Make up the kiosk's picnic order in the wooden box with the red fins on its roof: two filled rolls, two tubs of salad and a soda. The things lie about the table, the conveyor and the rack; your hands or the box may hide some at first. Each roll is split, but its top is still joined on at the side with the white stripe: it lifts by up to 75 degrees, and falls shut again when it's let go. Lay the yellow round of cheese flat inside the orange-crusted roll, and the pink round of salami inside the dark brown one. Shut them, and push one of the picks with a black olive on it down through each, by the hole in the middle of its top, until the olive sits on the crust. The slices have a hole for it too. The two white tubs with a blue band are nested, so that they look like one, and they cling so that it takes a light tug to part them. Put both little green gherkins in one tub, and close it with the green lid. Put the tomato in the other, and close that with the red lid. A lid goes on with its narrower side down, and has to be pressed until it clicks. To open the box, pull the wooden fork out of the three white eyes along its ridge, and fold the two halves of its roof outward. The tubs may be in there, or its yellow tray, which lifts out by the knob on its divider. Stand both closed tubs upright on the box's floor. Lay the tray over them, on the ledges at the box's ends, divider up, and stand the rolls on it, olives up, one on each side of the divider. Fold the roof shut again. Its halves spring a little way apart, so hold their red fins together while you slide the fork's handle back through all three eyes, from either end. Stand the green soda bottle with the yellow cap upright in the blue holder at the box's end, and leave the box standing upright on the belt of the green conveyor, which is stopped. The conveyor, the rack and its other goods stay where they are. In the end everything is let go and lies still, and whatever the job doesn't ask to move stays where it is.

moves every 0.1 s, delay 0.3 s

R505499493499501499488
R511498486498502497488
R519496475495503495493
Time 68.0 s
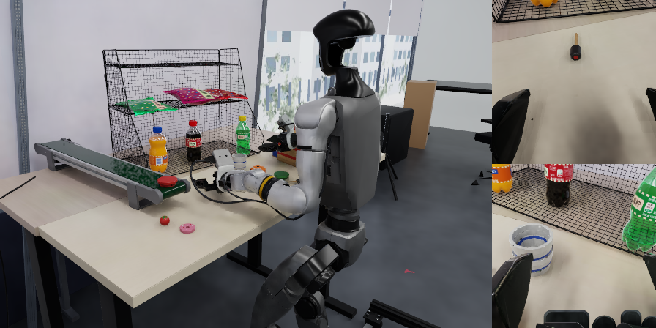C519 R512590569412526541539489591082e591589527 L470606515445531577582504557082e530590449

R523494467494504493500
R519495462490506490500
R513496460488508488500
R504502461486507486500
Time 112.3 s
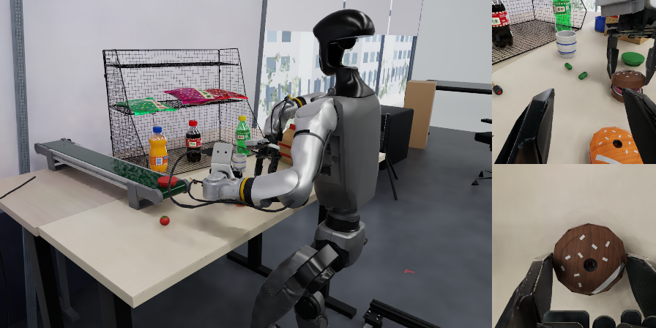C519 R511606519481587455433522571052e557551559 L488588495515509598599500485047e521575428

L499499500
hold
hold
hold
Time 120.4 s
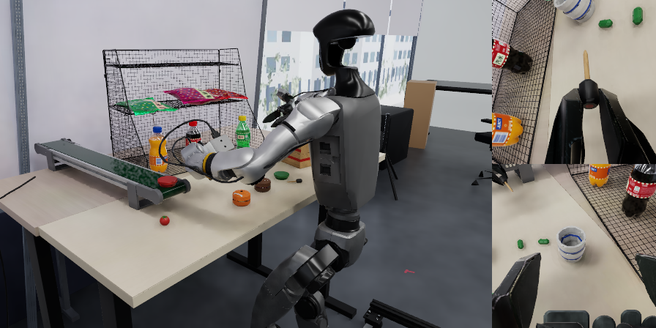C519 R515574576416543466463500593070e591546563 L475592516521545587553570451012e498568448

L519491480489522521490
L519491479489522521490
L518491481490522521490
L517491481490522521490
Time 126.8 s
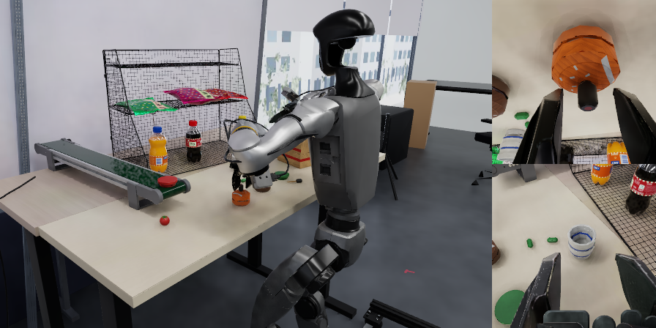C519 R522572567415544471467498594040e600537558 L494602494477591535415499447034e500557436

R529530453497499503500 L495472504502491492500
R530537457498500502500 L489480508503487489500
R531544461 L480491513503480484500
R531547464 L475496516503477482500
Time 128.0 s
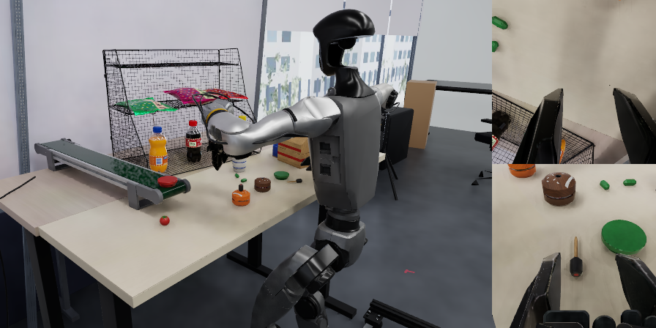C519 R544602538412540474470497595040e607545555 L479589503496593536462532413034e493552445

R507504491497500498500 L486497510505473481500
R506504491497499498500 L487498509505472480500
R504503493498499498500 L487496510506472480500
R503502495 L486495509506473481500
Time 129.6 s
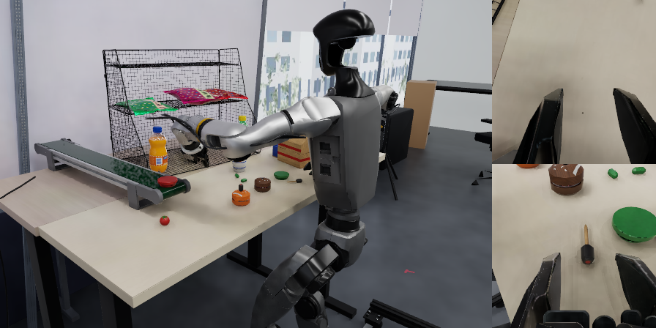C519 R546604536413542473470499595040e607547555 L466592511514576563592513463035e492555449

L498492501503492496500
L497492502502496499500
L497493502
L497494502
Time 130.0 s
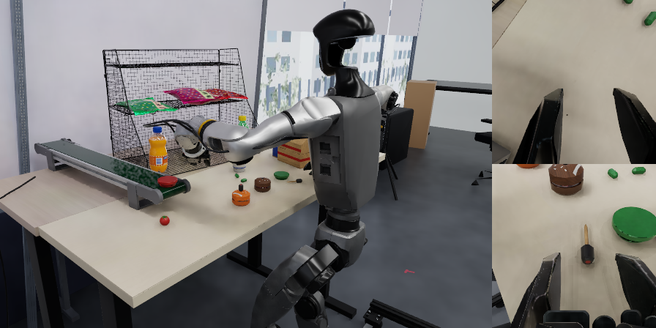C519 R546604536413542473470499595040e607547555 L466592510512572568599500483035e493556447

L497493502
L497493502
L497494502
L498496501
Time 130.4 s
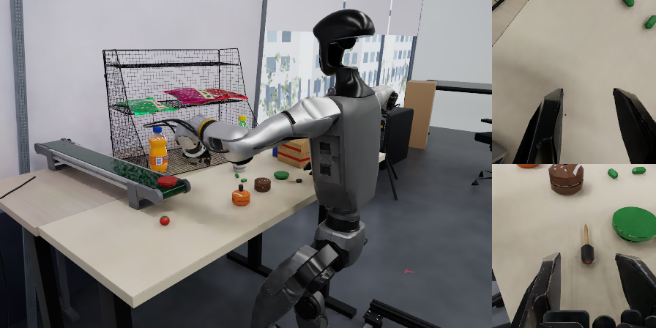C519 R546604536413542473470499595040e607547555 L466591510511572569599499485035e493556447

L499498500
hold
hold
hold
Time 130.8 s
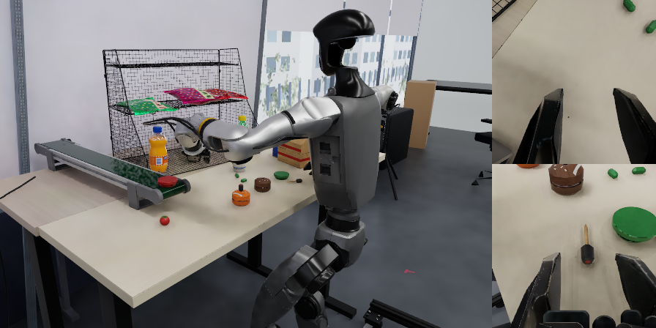C519 R546604536413542473470499595040e607547555 L466590511510571570599500485035e493556447

hold
R494506500
R489512499
R485518499
R484520500
R486518500
R489514502
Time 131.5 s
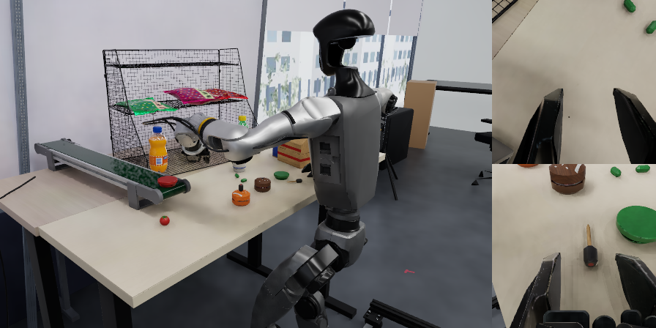C519 R544606534413541472469500595040e607550555 L466590511510571570599500485035e493555447

R494508503
R496503503
R498501503
R498501502
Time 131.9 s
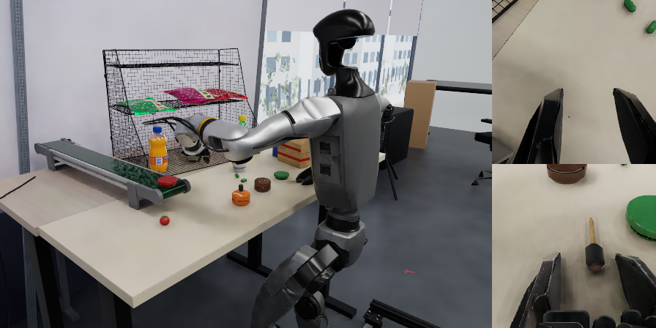C519 R540612533414542472469500595040e605556555 L466590511510571570599500485035e493555447

R498501502
R498501502
R499501502
R499501502
R499501502
hold
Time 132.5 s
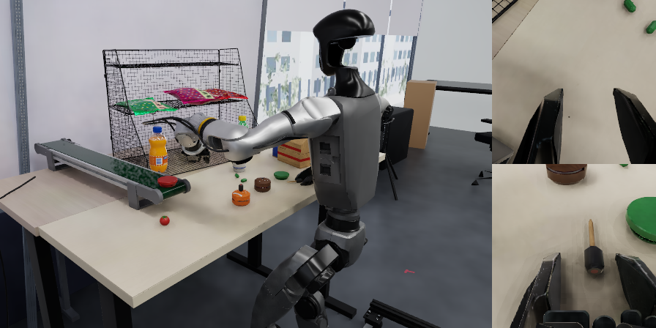C519 R540612533413541472468499595040e605557555 L466590511510571570599500485035e493555447

hold
hold
R501501501500500500460
R501501500500500500460
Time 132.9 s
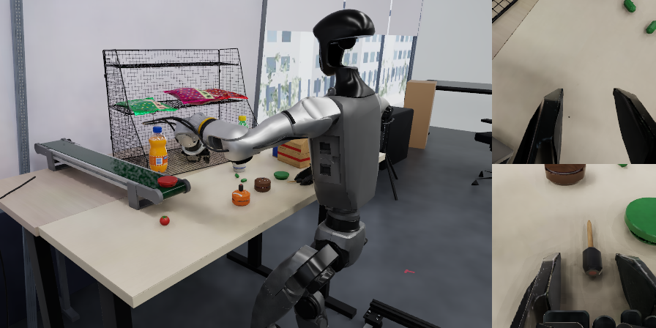C519 R539612534413541472469499595040e605557555 L466590511510571570599500485035e493555447

R501501500500500500475
R501501500500500500489
R501501500500500500489
R501501500500500500489
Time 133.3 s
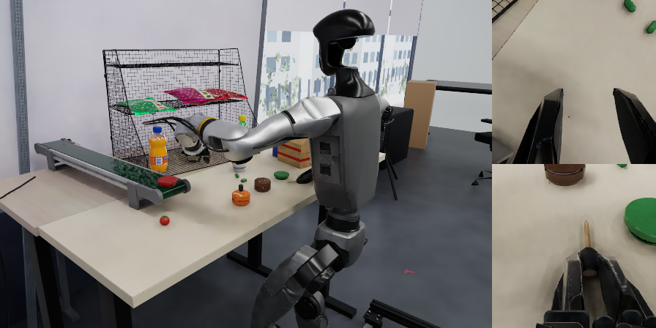C519 R539612534413541472469499595012e605557555 L466590511510571570599500485035e493555447

R501491499
R501481499
R498466496500497501490
R491454492500495505490
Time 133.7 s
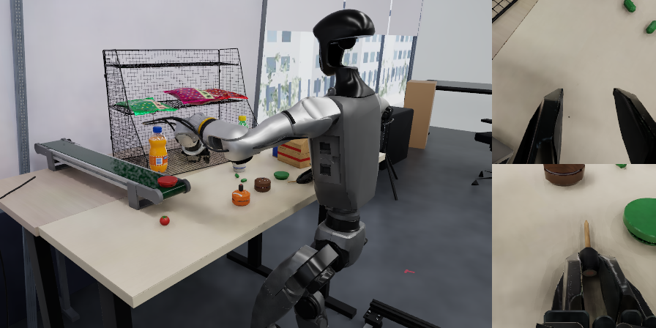C519 R539612534413541472469499595012e605556555 L466590511510571570599500485035e493555447

R486458490503489508490
R483467487506484510490
R480476485510479509490
R480480485515475507490
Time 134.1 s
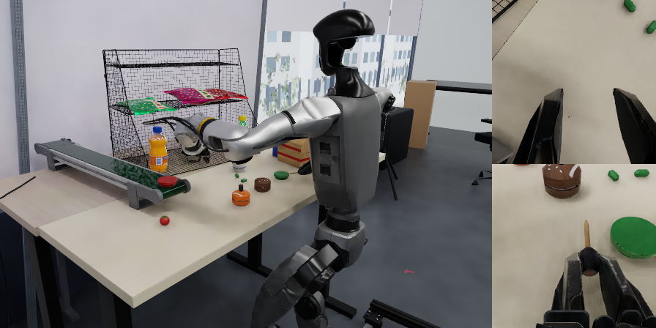C519 R539602535415543471465494594012e605547556 L466590511510571570599500485035e493555447

R482484485518474502490
R483486485520474499490
R485487486521476495490
R486489487522477493490
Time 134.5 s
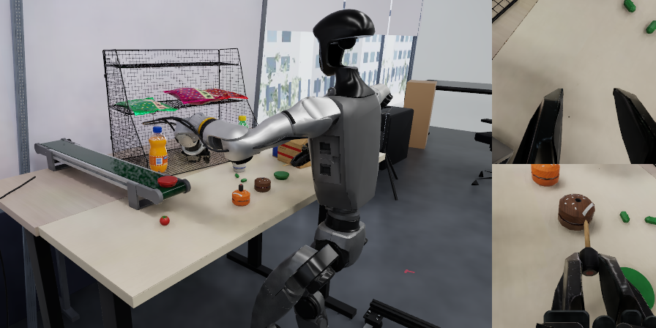C519 R533596531421544457444479580012e603545558 L466590511510571570599500485035e493555447

R487490487522478491490
R488491489523479490490
R489491491524480490490
R489491493525481489490
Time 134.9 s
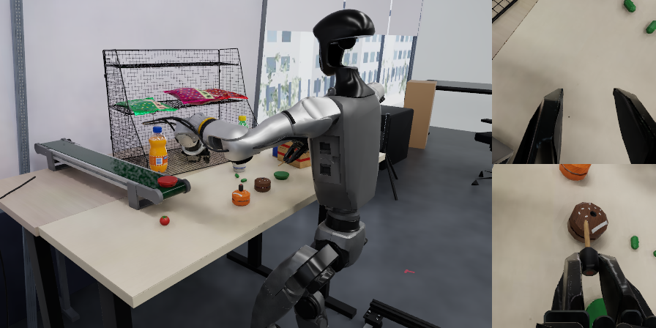C519 R528593528437560451425467557012e598544560 L466590511510571570599500485035e493555447

R488491495525482490490
R488492498526483490490
R488493499527484490490
R486492500528485491490
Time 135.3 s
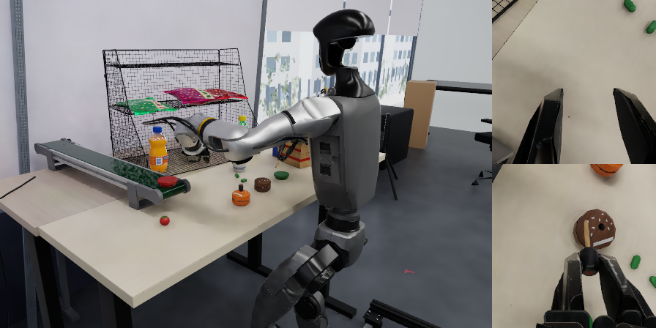C519 R523590524458580457410467527012e584544564 L466590511510571570599500485035e493555447

R485492501528487492490
R486491501528488493490
R485490500529489495490
R485490500530490496490
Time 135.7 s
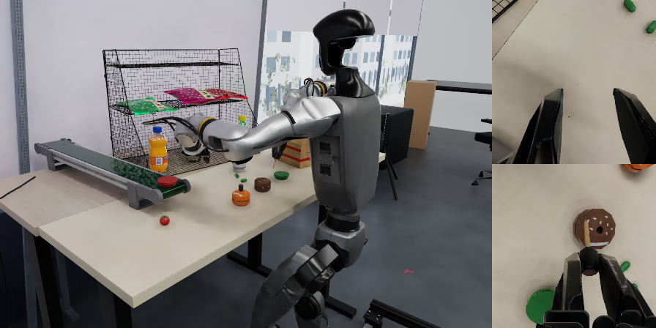C519 R519588521478596481403477493012e562538560 L466590511510571570599500485035e493555447

R486492499529491497490
R486493500528492498490
R487496500524493499490
R487499500521494500490
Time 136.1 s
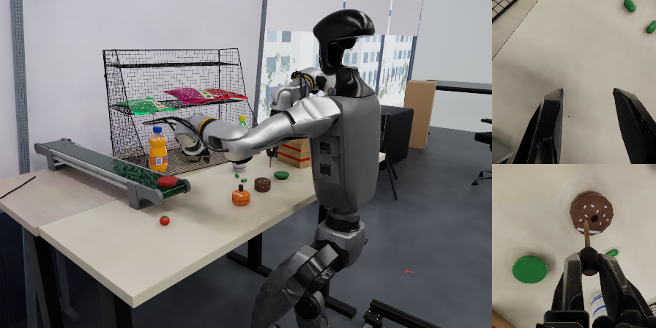C519 R516586520486598513404490473012e547530549 L466590511510571570599500485035e493555447

R490508501513496501490
R492516501507497502490
R493511500503498502490
R494503499502498502490
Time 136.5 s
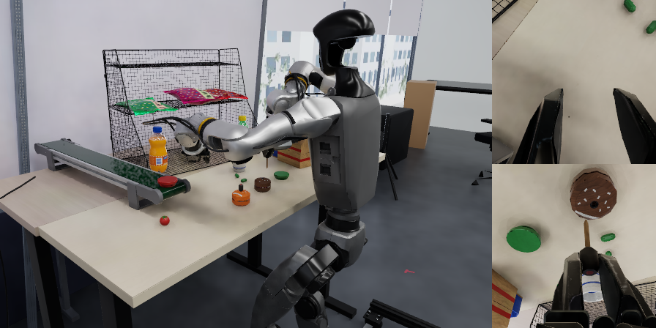C519 R513587520487593535406500466012e540526539 L466590511510571570599500485035e493555447

R494496498501498503490
R495496497500497503490
R495496497500497502490
R495496497500497502490
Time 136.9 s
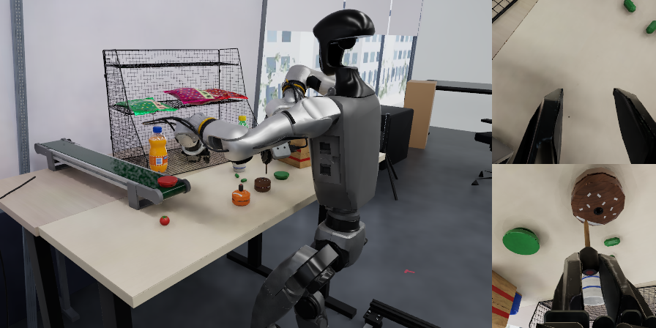C519 R513592521488591539406502466012e537529536 L466590511510571570599500485035e493555447

R496496497
R497497498
R498498498
hold
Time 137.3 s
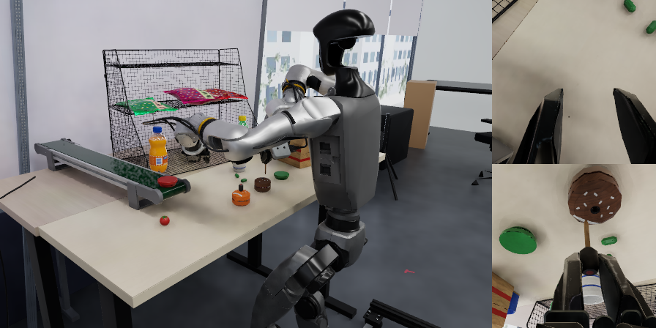C519 R512591521486591539406501465012e537529536 L466590511510571570599500485035e493555447

hold
hold
hold
R498503498
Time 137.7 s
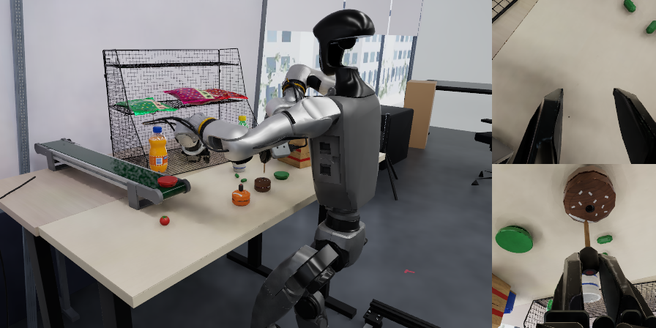C519 R512591520485591539407500464012e537528536 L466590511510571570599500485035e493555447

R496507497
R496510498
R498513501
R500513502
R500513502
R500509502
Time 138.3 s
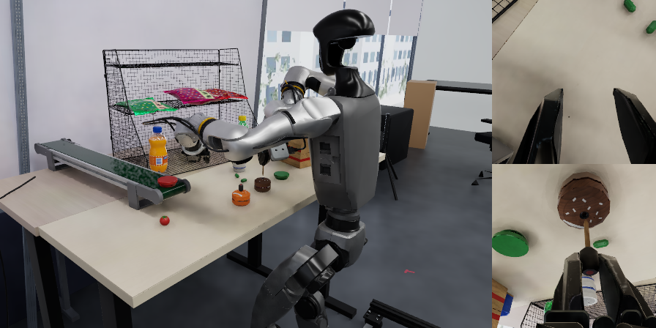C519 R511593519484591539407500463012e536530535 L466590511510571570599500485035e493555447

R501505501
R501502501
R501502501
R501502501
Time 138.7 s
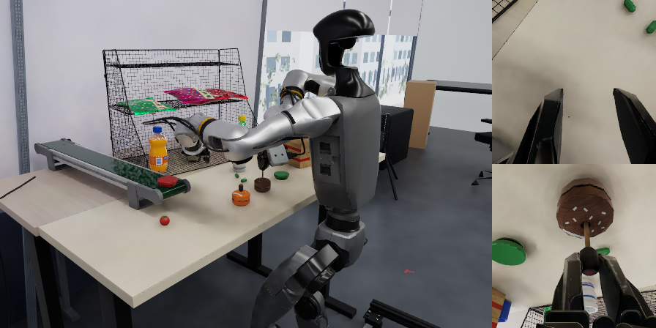C519 R510596519484591539407500463013e536532534 L466590511510571570599500485035e493555447

R501502501
hold
hold
hold
R500503500
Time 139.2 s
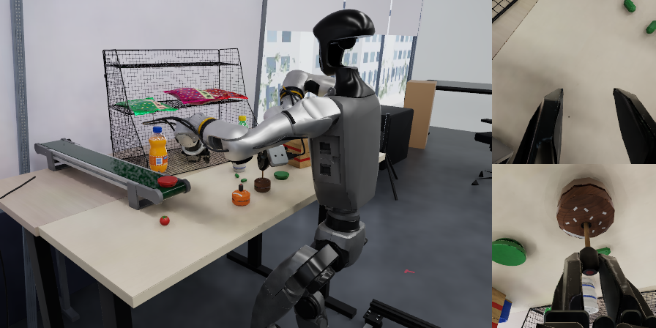C519 R510596519485591539407500463013e535533534 L466590511510571570599500485035e493555447

R500506500
R500508500
R500506500
R500506501
R500506501
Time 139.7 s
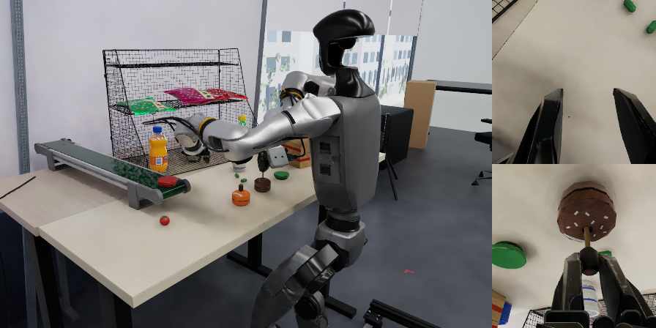C519 R511598519485591539407500464013e535534534 L466590511510571570599500485035e493555447

R499508501
R499506500
R499506500
R500507500
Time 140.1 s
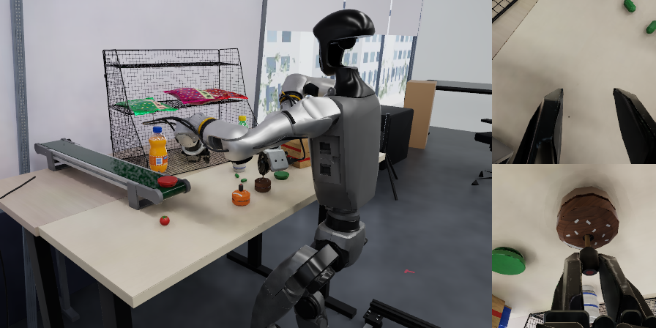C519 R511600519485591539407500464013e535535534 L466590511510571570599500485035e493555447

R500507500
R500504501
R500502501
R500500500
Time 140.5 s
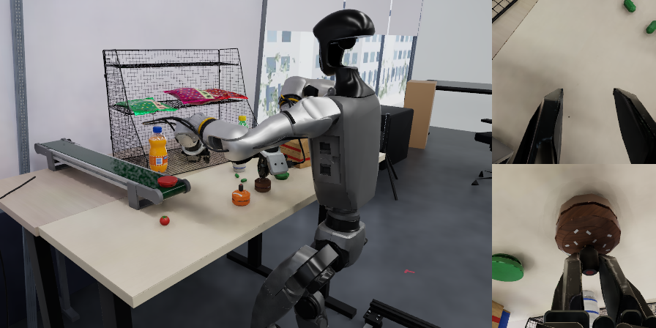C519 R511603519485591539407500464013e535537534 L466590511510571570599500485035e493555447

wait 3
R500500500500500500540
R500500500500500500540
R500500500500500500540
R500500500500500500530
R500500500500500500516
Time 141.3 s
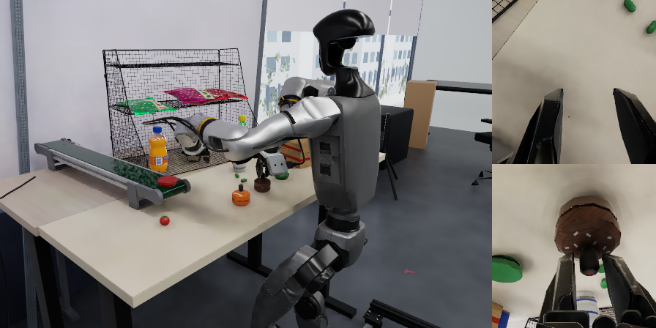C519 R510603519484591539407500464030e534537533 L466590511510571570599500485035e493555447

R501500500500500500506
hold
hold
hold
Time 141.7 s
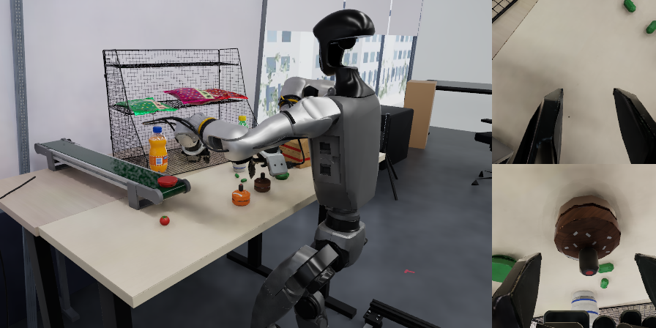C519 R510603519484591539407499464069e534537533 L466590511510571570599500485035e493555447

R501491499
R501481497
R502470494
R504465492499500498500
R504474493495496496500
R504485495492492494500
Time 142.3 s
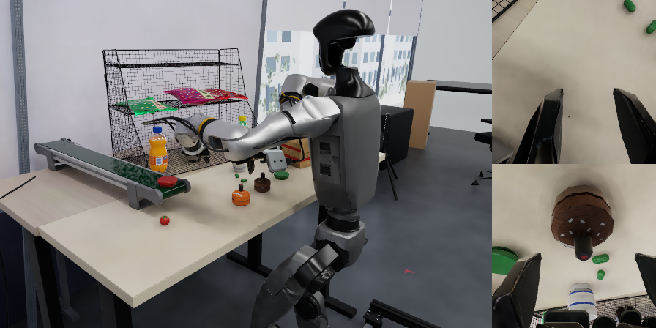C519 R510599519482590539407498463070e535534534 L466590511510571570599500485035e493555447

R503499497488487491500
R502506498486483490500
R500510500484480489500
R499511499483478489500
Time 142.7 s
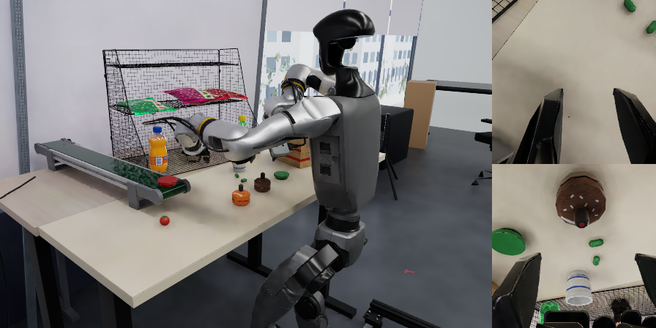C519 R510590518484593534409499459070e538529537 L466590511510571570599500485035e493555447

R498512499484479490500
R498512500485481491500
R498516500490487495500
R497520500495492498500
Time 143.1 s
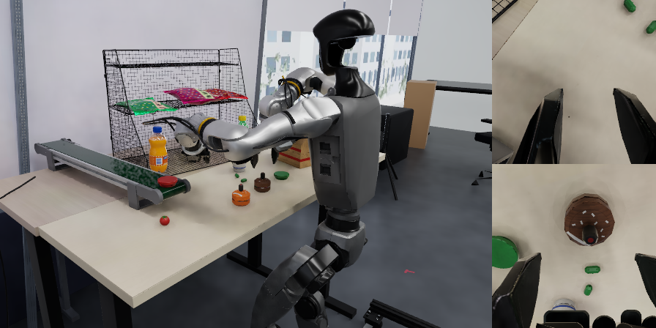C519 R512594519494599512419503441070e543532546 L466590511510571570599500485035e493555447

R498514500499496500500
R498506500
hold
hold
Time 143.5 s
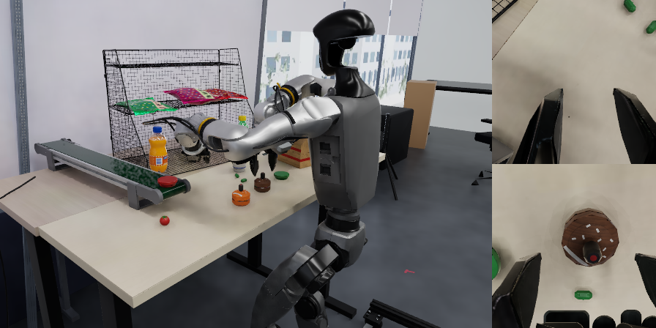C519 R511601519500600501428501431070e544537549 L466590511510571570599500485035e493555447

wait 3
R499507498
R498514497
R499521499
R498523501500501500500
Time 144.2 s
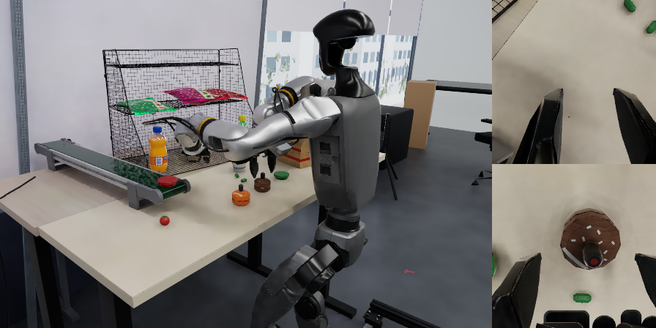C519 R511602519500600501429500430070e543538549 L466590511510571570599500485035e493555447

R499520502
R499516502
R499509502
R500504501
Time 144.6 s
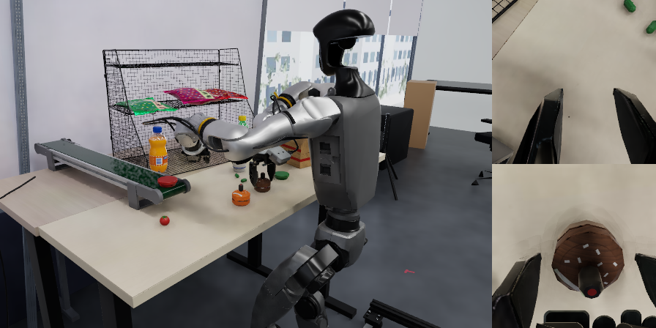C519 R511609518500600500429500430070e542542548 L466590511510571570599500485035e493555447

hold
hold
hold
R501500500500500500460
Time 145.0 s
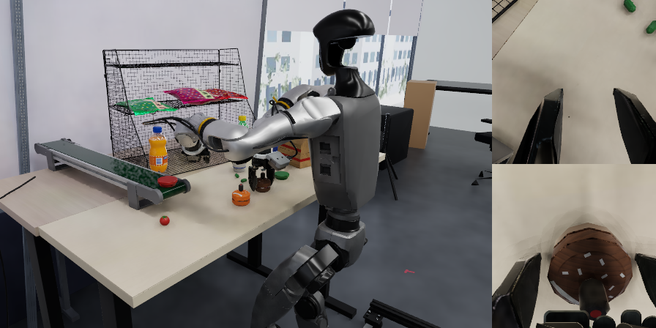C519 R511612518500600500428500430070e542544547 L466590511510571570599500485035e493555447

R500500500500500500460
R500500500500500500460
R500500500500500500460
R500500500500500500460
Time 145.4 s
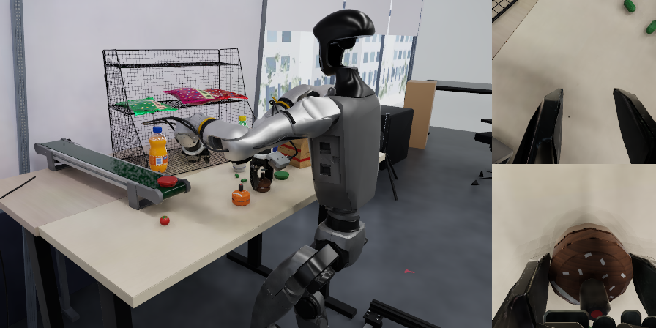C519 R511612518500600500428500430054e542544547 L466590511510571570599500485035e493555447

R500500500500500500460
R500490500
R500481500
R500465502500499500490
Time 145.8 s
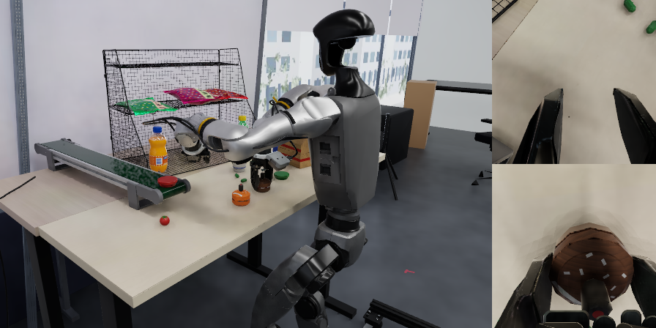C519 R511612518500600500428500430052e542544547 L466590511510571570599500485035e493555447

R500455503499498499490
R500449511498494499490
R500449517497491499490
R505457524498488499490
